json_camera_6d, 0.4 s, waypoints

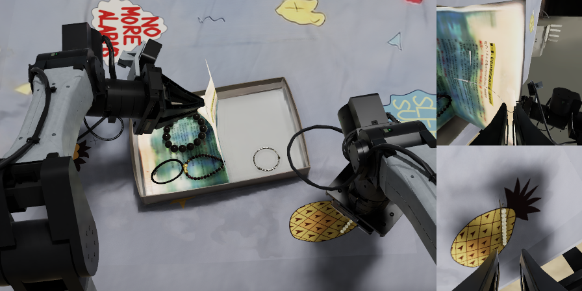R 218 112 817, 6 44 89, 73 59 -34, 23. L -37 -65 811, 92 3 40, 36 -49 -79, 8. Camera 1122, -5 -41 -91
{"right": {"position": [0.218, 0.112, 0.817], "rotation": [0.678, -0.677, 0.288, 0.733, 0.587, -0.344], "gripper": 0.023}, "left": {"position": [-0.037, -0.065, 0.811], "rotation": [-0.172, -0.869, 0.465, 0.361, -0.494, -0.791], "gripper": 0.008}}

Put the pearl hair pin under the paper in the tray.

{"right": {"position": [0.224, 0.108, 0.834], "rotation": [0.653, -0.713, 0.255, 0.753, 0.578, -0.313], "gripper": 0.024}, "left": {"position": [-0.037, -0.065, 0.812], "rotation": [-0.171, -0.869, 0.464, 0.362, -0.494, -0.791], "gripper": 0.003}}
